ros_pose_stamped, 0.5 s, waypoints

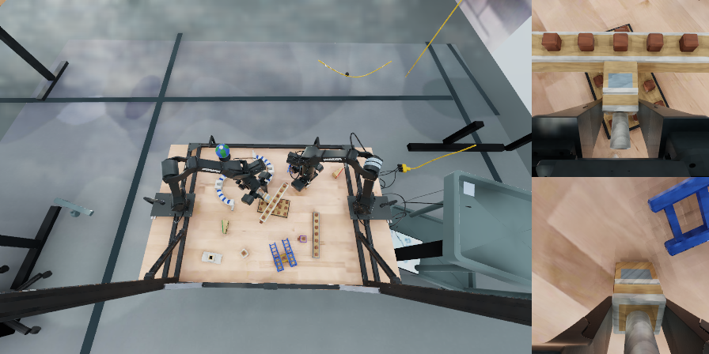R 132 -192 44, -12 -13 -98, 70 -71 0, 31. L 41 35 82, -35 -54 -77, -85 53 1, 31. Camera -290 22 1046, 41 1 -91, 2 -100 0
right_pose: {position: {x: 0.1315, y: -0.1923, z: 0.0438}, orientation: {x: 0.922, y: 0.377, z: -0.082, w: 0.036}}
right_gripper: {position: 0.0310}
left_pose: {position: {x: 0.0407, y: 0.0346, z: 0.0822}, orientation: {x: 0.457, y: -0.822, z: 0.160, w: 0.300}}
left_gripper: {position: 0.0313}

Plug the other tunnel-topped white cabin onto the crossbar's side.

right_pose: {position: {x: 0.1245, y: -0.1915, z: 0.0808}, orientation: {x: 0.920, y: 0.382, z: -0.073, w: 0.043}}
right_gripper: {position: 0.0000}
left_pose: {position: {x: 0.0407, y: 0.0346, z: 0.0821}, orientation: {x: 0.457, y: -0.822, z: 0.160, w: 0.300}}
left_gripper: {position: 0.0000}
